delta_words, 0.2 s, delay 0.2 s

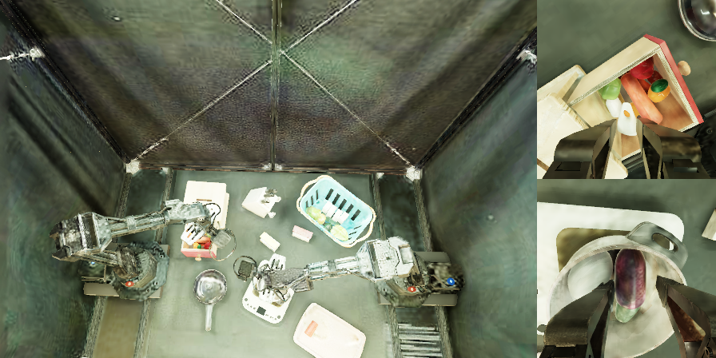R 15 1189 187, -7 98 17, 32 -14 94, 41. L -235 1140 344, -15 99 4, -57 -5 -82, 20. Camera 1259, 0 90 43, 100 0 0

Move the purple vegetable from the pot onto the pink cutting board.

R left 2 down 10 near 7 ccw 1 close 41 L right 0 tipaway 0 close 1
